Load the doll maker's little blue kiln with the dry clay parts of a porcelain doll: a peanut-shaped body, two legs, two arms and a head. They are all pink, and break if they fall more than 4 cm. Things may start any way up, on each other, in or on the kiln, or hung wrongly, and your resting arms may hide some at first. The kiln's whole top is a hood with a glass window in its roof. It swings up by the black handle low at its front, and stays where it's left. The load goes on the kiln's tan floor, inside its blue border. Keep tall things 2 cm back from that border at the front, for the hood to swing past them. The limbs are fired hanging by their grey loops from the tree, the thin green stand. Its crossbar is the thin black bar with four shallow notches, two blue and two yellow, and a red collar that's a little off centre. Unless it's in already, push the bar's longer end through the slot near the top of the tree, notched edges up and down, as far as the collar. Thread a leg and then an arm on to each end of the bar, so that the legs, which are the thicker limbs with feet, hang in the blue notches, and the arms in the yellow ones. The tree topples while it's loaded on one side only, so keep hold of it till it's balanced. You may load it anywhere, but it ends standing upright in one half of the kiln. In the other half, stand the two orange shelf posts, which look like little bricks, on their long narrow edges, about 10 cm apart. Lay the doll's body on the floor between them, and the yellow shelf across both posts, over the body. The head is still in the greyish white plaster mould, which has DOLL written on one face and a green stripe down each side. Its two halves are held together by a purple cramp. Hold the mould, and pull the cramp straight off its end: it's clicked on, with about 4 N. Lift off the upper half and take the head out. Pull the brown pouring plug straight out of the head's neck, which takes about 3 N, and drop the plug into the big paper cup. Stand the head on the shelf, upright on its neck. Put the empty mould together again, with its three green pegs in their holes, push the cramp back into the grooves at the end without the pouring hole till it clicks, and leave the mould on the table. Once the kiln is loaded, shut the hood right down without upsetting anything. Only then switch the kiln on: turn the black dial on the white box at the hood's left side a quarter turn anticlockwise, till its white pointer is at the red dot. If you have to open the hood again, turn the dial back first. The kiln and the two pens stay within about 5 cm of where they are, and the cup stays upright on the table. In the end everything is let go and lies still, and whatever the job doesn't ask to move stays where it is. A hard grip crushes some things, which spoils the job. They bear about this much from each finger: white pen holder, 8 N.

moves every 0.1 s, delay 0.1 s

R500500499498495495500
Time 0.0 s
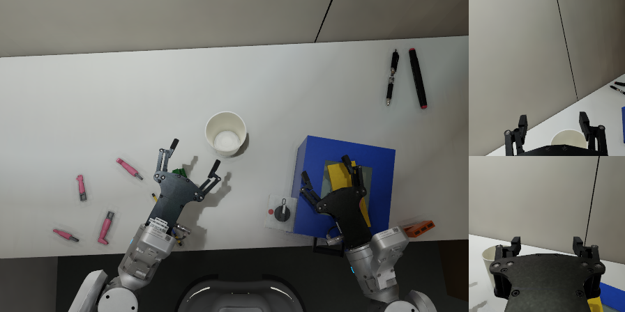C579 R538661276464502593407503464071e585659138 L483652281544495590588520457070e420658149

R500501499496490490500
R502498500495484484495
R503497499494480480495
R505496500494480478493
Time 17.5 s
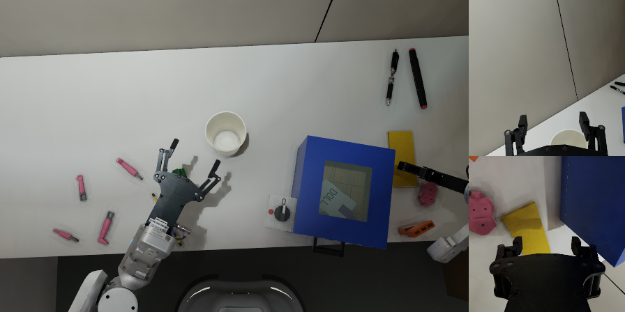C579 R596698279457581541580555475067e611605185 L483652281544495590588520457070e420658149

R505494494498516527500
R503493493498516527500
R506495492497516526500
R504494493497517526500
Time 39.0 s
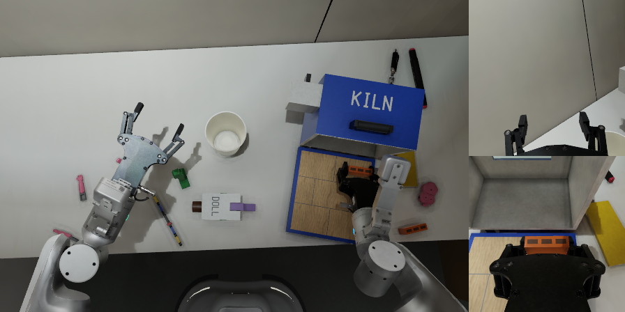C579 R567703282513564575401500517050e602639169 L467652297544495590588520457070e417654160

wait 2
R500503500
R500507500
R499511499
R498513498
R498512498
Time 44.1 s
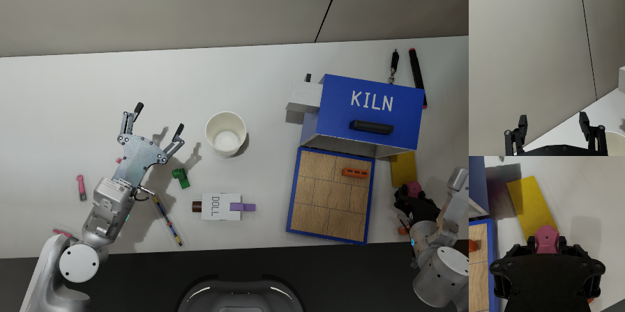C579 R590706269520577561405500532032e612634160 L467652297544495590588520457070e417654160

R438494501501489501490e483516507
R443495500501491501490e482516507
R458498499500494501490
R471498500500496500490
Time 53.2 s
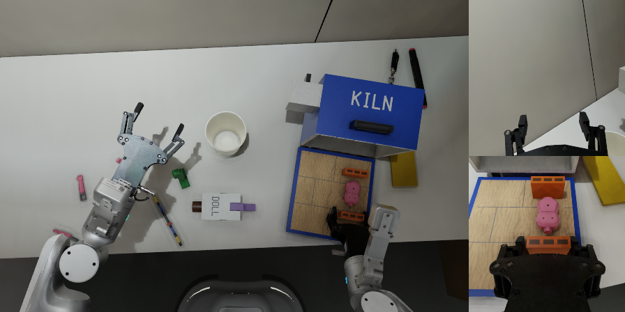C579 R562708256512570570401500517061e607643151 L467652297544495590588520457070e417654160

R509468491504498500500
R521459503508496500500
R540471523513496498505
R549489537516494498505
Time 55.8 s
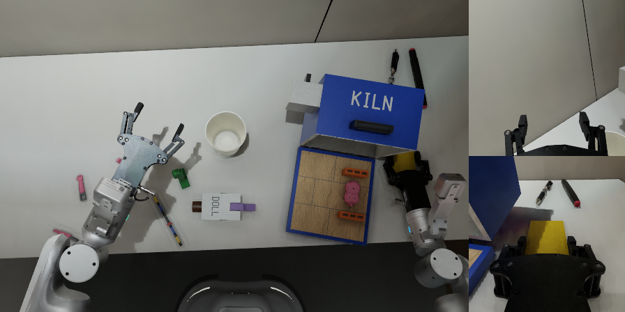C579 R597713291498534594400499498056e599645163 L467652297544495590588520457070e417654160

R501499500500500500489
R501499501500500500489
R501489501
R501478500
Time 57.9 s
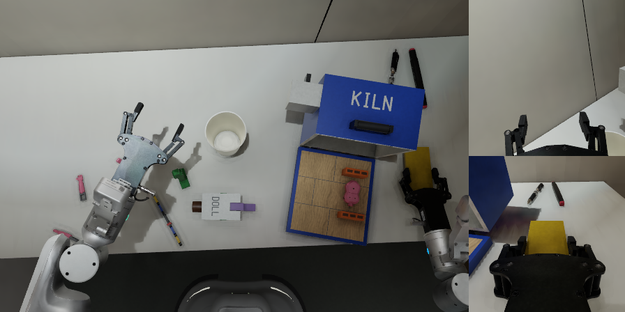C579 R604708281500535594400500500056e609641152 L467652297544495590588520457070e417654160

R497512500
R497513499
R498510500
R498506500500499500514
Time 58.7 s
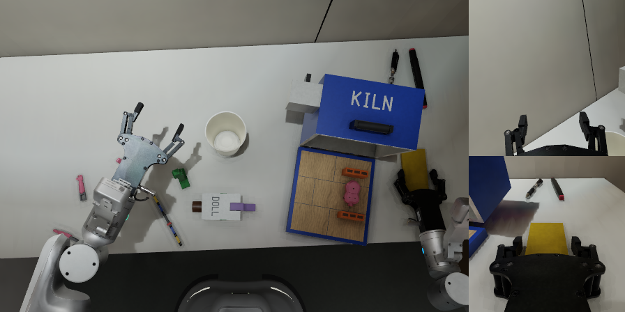C579 R603712281500533594400500500067e607643154 L467652297544495590588520457070e417654160

R499502499
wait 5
R500496488
R500491476
R502490480
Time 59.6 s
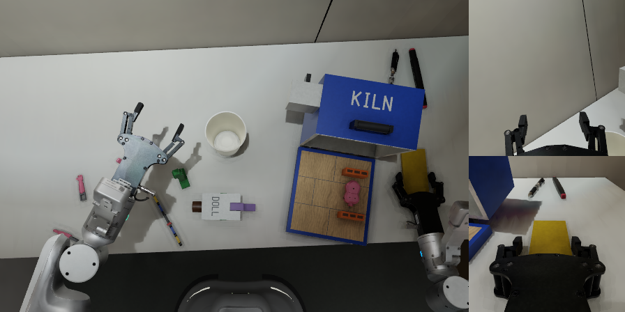C579 R603711276500533594400500500067e608642151 L467652297544495590588520457070e417654160

R503491490499500500500
R502494497
R502497499
hold
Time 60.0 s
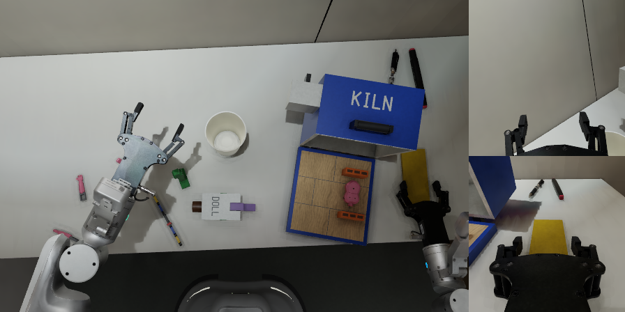C579 R603709274500534594400500500067e612640148 L467652297544495590588520457070e417654160

R502499500
R502499501
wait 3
R501502507
R501505513
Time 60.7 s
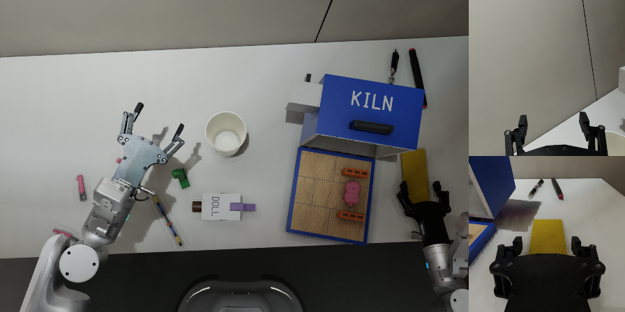C579 R604709274501534594400500501067e611640149 L467652297544495590588520457070e417654160

R498507520
R497509523
R498507520
R498505514
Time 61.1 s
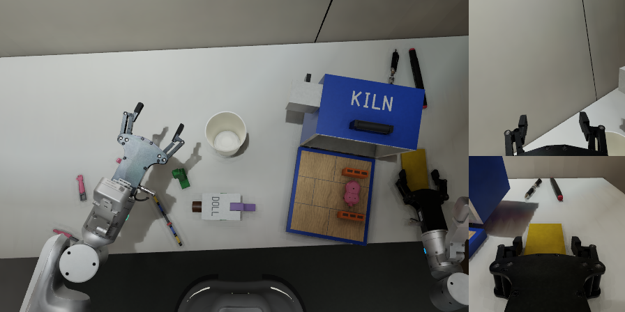C579 R604712282501534594400500501067e607643154 L467652297544495590588520457070e417654160

R498503507499499500477
R497501503499499501477
R498501501500500500484
R498501500500500500489
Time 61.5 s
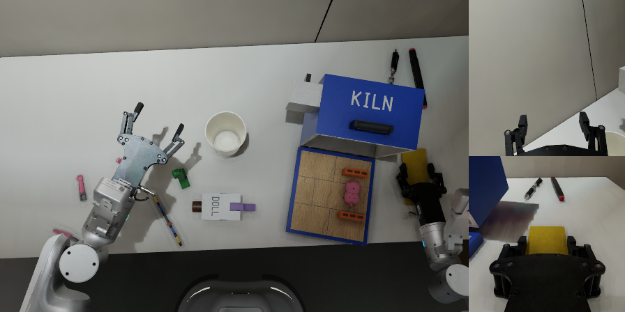C579 R604713284500534594400500501055e605643157 L467652297544495590588520457070e417654160

R498501500500499500489
R498501500500499500489
R495486496
R491470492500501500490
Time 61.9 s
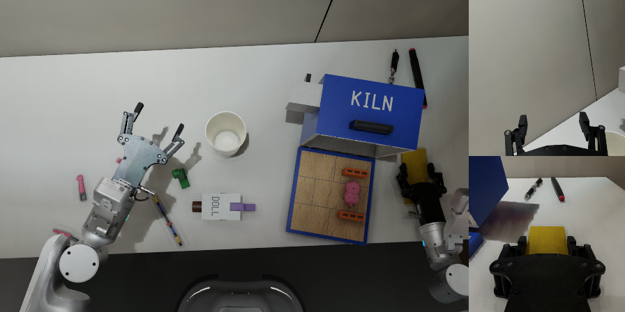C579 R603711284500535594400500500055e607642155 L467652297544495590588520457070e417654160

R476461477501502500490
R462461463501503500490
R448467459500503501490
R445470464500504501490
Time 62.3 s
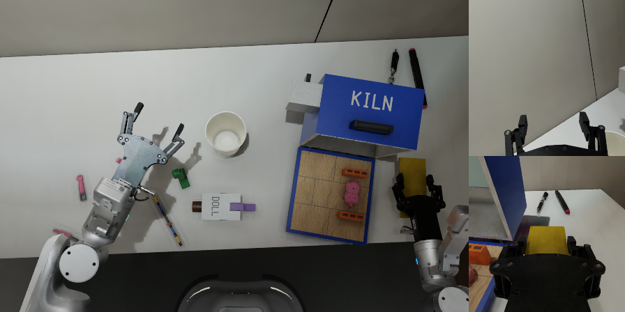C579 R591696272507534594400500507055e612639147 L467652297544495590588520457070e417654160

R441485487500505501490
R438500507500506501490e461538512
R450506516501505502490e459536517
R467508518501504502490
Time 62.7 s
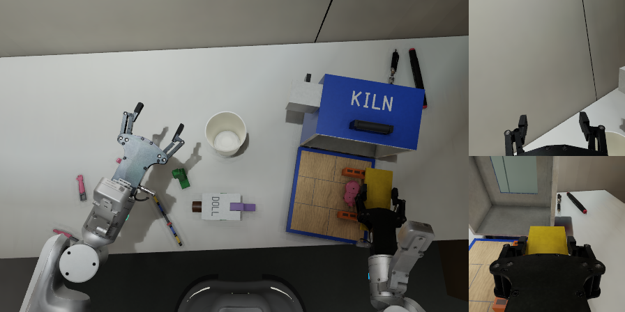C579 R569694270514534593401500515055e606645146 L467652297544495590588520457070e417654160

R487505512
R494501504
hold
hold
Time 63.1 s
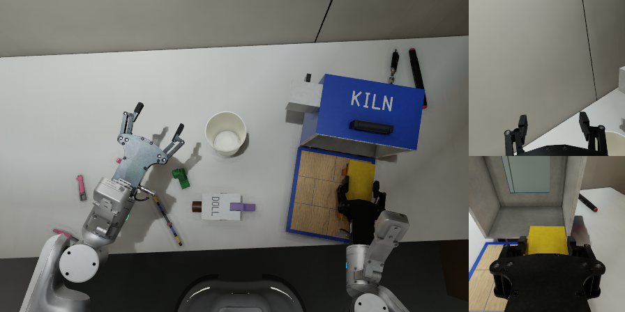C579 R565695273516534593402500517055e600650150 L467652297544495590588520457070e417654160

hold
R500502500
R500505500499499500490
R499508500
R500510500498499501490
R499510500
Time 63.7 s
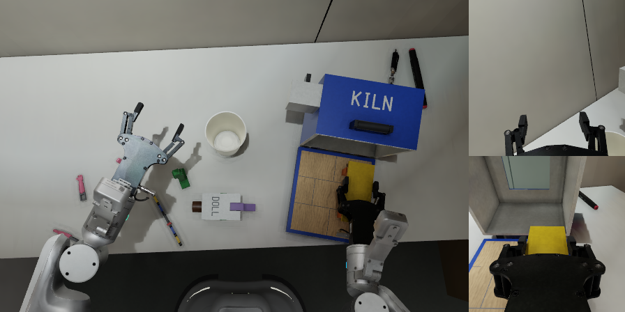C579 R566698273515535592401500516055e600650150 L467652297544495590588520457070e417654160

R499507500
R498504500500500501514
R498501500500500501513
R498500500500500500510
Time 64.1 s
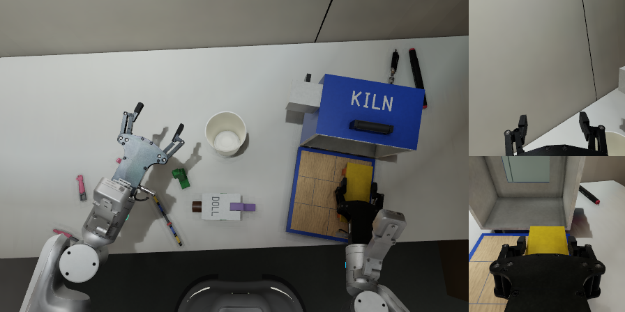C579 R566700273515536592401499517065e599650150 L467652297544495590588520457070e417654160

hold
hold
hold
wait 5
R499495489 L498513494495506503488
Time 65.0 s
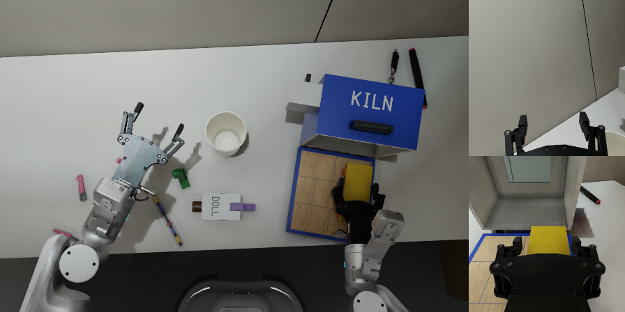C579 R565700273515536592401499517067e600650149 L467652297544495590588520457070e415653160

R497491478 L497525488491512505488
R496491474 L492536482487516508481
R496492474 L492544478483520510487
R498495485 L490545477483521511481
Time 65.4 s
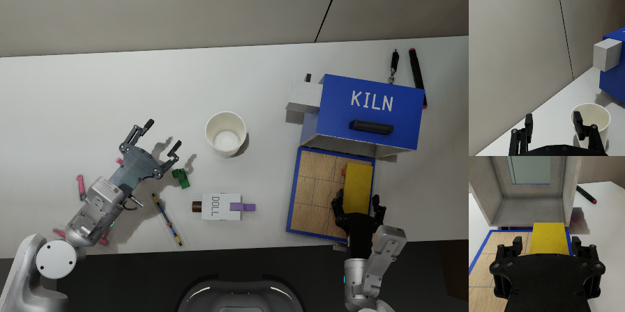C579 R564696264515536592401499517067e602649145 L467667289564517575573517434049e409649162

R500499495 L490544478483521510486
L490545479483520510481
L490543480483520510487
L492533485487516508491
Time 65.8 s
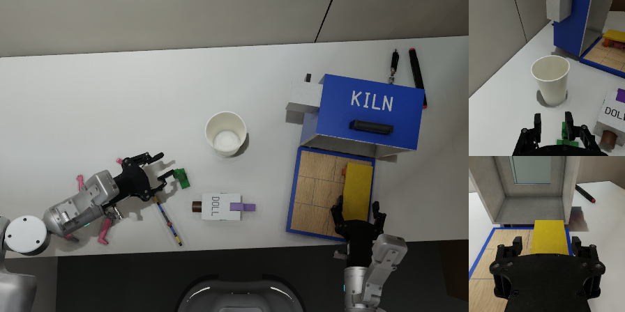C579 R563696263515536592401499516067e603648144 L463686278579543543546505411027e404642170

L494523491491511506500
L498512495495506503500
L500503500
hold
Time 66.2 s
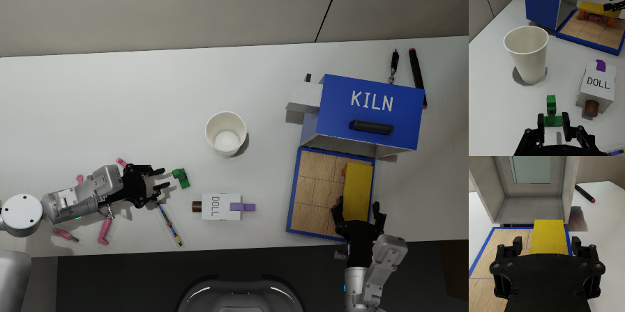C579 R563696263515536592401499516067e603648144 L462692276581550532537500407024e406639177

hold
hold
L506502502
L512505504
L518509507500501500500
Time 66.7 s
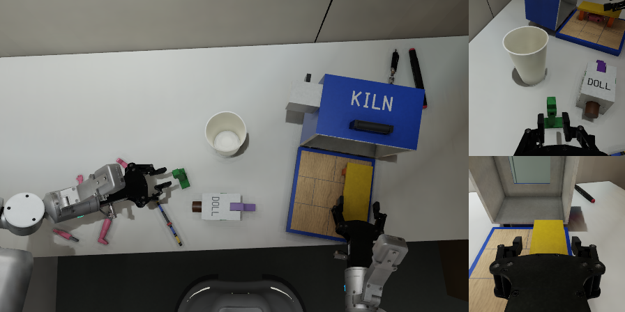C579 R564696263515536592401499516067e603648144 L464693276581550531536500407024e408639179

L521511508
L518509507
L513508505
L506504504501500500482
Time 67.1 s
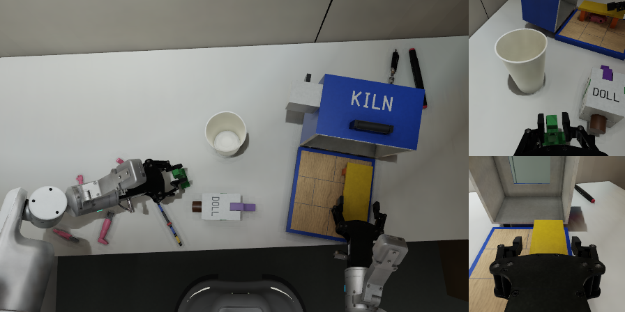C579 R564696263515536592401499516067e603648144 L471697279581550530535499406024e413639182

L502501502501500500482
L500500501500500501489
L500500500500500501492
L500500500500500500492
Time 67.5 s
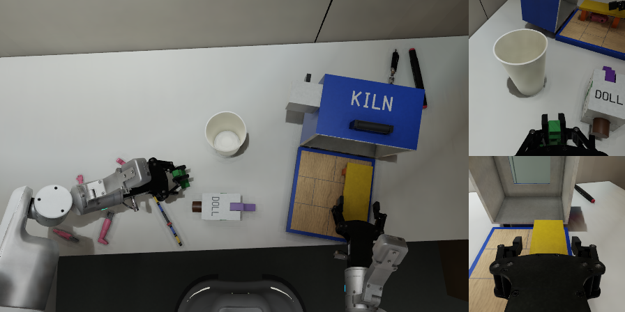C579 R564696263515536592401499516067e603648144 L472697279581550530535500406014e414639183

L499500501500500500492
L501485499
L503468498
L512450493501499499490
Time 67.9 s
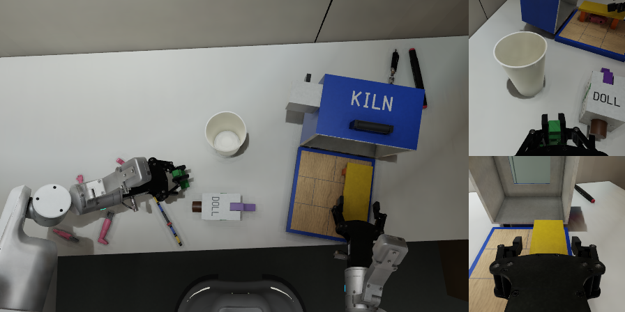C579 R564696263515536592401499516067e603648144 L472692279581551530535500406014e411639181

L521441487501498499490
L537452475501498500490e481502479
L548466468501496500490e490508479
L557487459500497500490
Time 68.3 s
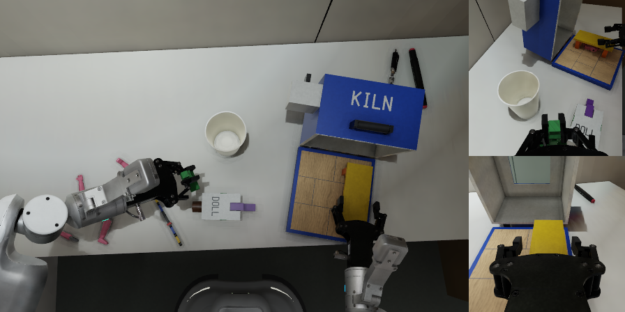C579 R564696263515536592401499516067e603648144 L485673272578551536541500409014e406641173

L559496458500497499490
L558510460500496499490
L556520462500496499490
L546536466499498499490
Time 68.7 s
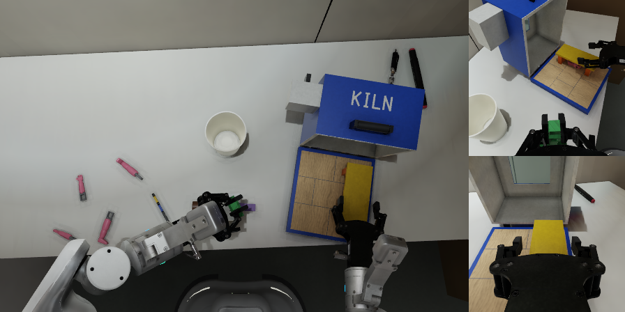C579 R564696263515536592401499516067e603648144 L508676257576550542548501412014e411649165

L537545473499498499490
L522542483
L515532487
L505516496
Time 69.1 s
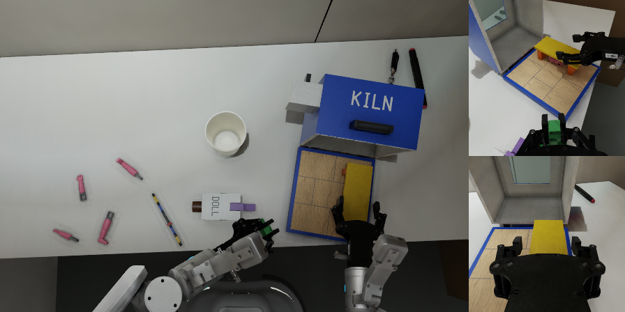C579 R564696263515536592401499516067e603648144 L519691250575550543550501413014e418655160

L502506497
hold
hold
L500504500
L500507501
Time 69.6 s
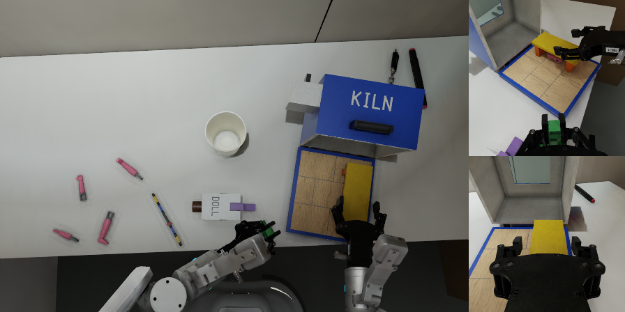C579 R564696263515536592401499516067e603648144 L519693250575550543550500413014e419655159

L501510500499500500490
L501512500
L501511500
L501509499499500500490
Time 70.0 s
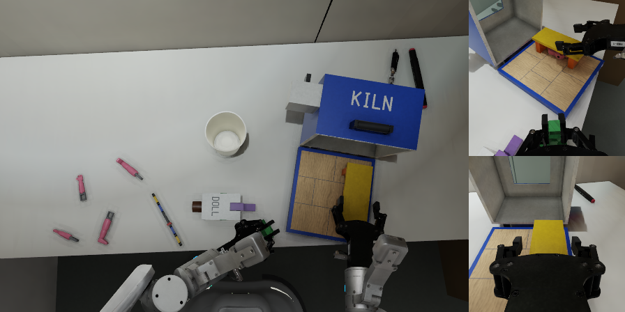C579 R564696263515536592401499516067e603648144 L519697250575550543550500413014e420655159

L501505499499500500514
L501502499499500500512
L501501499499500500509
hold
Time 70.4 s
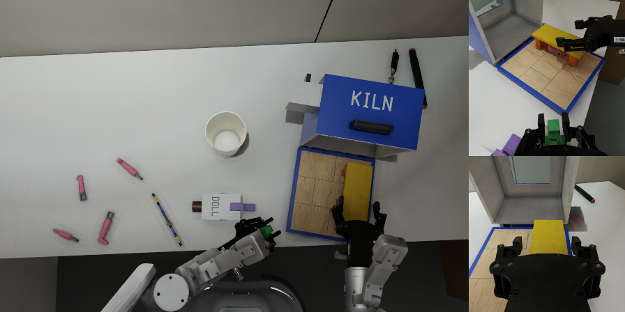C579 R564696263515536592401499516067e604648144 L519698250575550543550499413024e420656159

hold
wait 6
R495499498497494497500 L491494495
R489498497495488493500 L481488490
R482496496492480488493 L465486483
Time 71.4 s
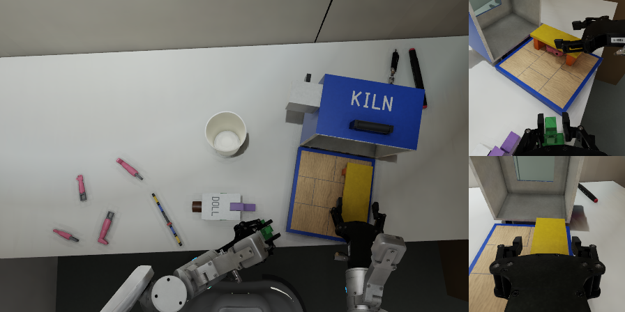C579 R562696262510539591400505508067e606645145 L516696248575551542550498413024e416654156

R476495495490475485493 L454486477
R477491496490474484491 L450494492
R476491496490473484495 L452498510
R477490496490473484493 L470500534
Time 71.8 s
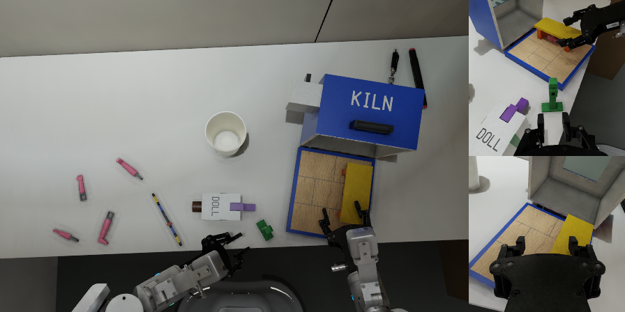C579 R551695258486555582409525468057e614636150 L498693244576550541549498413024e406651152

R478491497490474484495 L489500550
R477490498490474484492 L500496544
R477490498490474484494 L500497531
R477489498491474484492 L500499515
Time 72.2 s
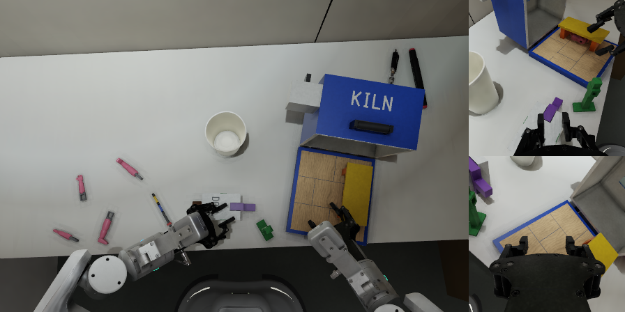C579 R542693255472573563437535431049e616628161 L495693259575551542550498413024e408649160

R478490499491474484494 L500499506
R476490499490474484492
R477489500491474484495
R476489500491474484492
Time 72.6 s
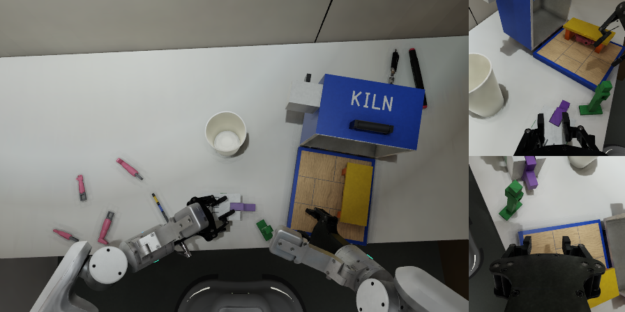C579 R533692251472588538477532408040e611618177 L495693261575551542550498414024e409649162

R477490500490473484494
R476489500491473484492
R478490501491474483495
R478491499491474484493
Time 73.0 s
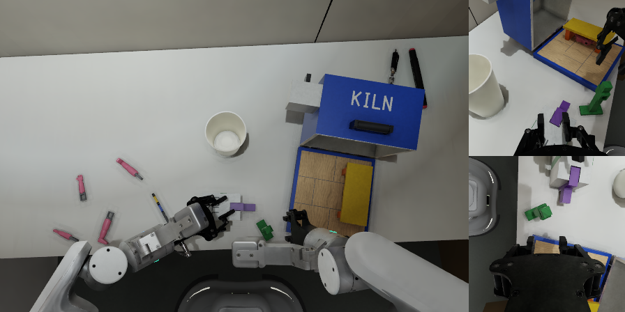C579 R523689248483598513521516404031e598607195 L495692261575551543550498413024e409649162

R479492500492476485495
R484494500494482488495
R488495501496487491500
R495498502498493495500
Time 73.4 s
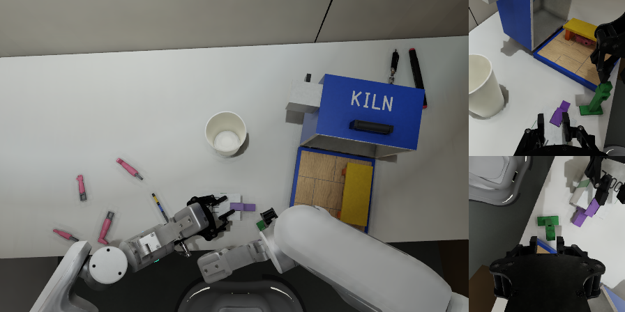C579 R517687247499600500548501412025e583599204 L495692261575551543550499413024e409649162

R498499502e493490503
Re498491501
R501499502
hold
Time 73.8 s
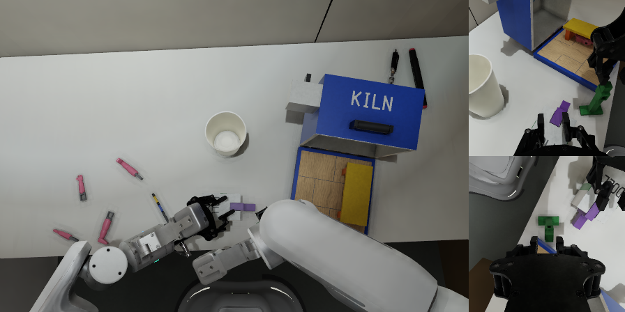C579 R516687247500600500550500413025e580597206 L495692261575551543550499413024e409649162

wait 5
R500507500
R500514500
R501522499499500501500
R501526500e494505501
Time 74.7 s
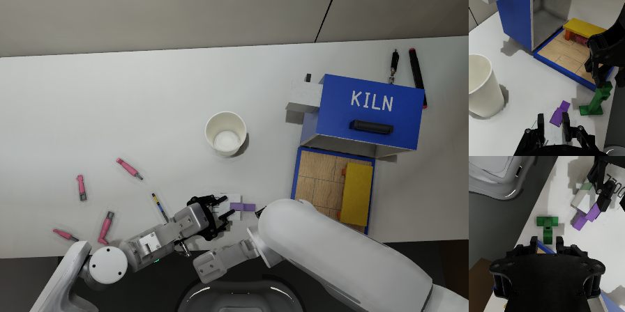C579 R516691248499600500550500414025e578598206 L495692261575551543550499413024e409649162

R501522500e493501502
R502515501
R501507501501500500481
R501503499500500500481
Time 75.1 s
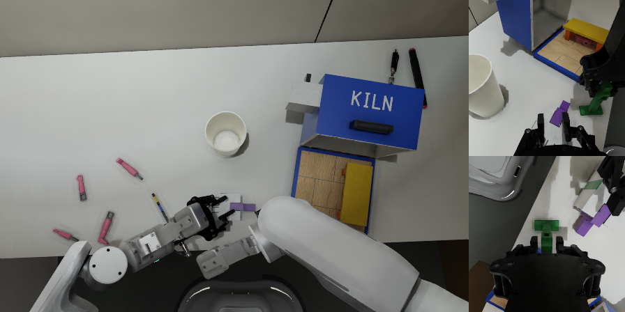C579 R516698248499600500550501414017e577600206 L495692261575551543550499413024e409649162

R500501499500500500489
R501501499500500500493
R501501499500500500493
R501501499500500500493
R501493499 L489500494502506505500
R501486499 L478500487503511510500
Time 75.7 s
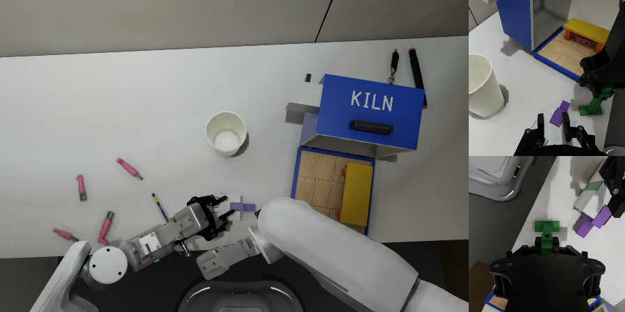C579 R516697248499600500551500414013e577599206 L494693259575552540546500411024e406647163

R500481501 L464499484505516516500
R499480501e500480501 L459499479507521520500
R499483502500500509490e516485496 L461500483507522522494
R500485505501498516490 L469502485507522522494
